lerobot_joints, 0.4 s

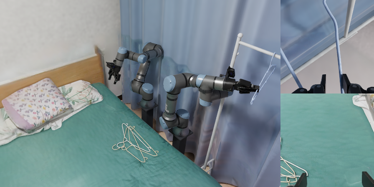R joints -71 -54 -113 -78 82 16, 376 -300 413, 44 1 -90, 1 -100 -1, 88. L joints -14 -95 -67 -9 129 -51, 117 834 862, -41 90 14, 55 13 82, 30. Camera 1254 1326 1598, -48 -65 -58, -81 59 0
{"right_j1.pos": -70.9, "right_j2.pos": -54.5, "right_j3.pos": -112.8, "right_j4.pos": -77.8, "right_j5.pos": 82.4, "right_j6.pos": 16.2, "right_grip.pos": 100, "left_j1.pos": -14.3, "left_j2.pos": -94.7, "left_j3.pos": -67.0, "left_j4.pos": -8.6, "left_j5.pos": 128.6, "left_j6.pos": -50.6, "left_grip.pos": 34}

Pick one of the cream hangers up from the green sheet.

{"right_j1.pos": -70.9, "right_j2.pos": -54.5, "right_j3.pos": -112.8, "right_j4.pos": -77.8, "right_j5.pos": 82.4, "right_j6.pos": 16.2, "right_grip.pos": 100, "left_j1.pos": -15.1, "left_j2.pos": -93.7, "left_j3.pos": -68.2, "left_j4.pos": -8.4, "left_j5.pos": 129.4, "left_j6.pos": -50.5, "left_grip.pos": 34}
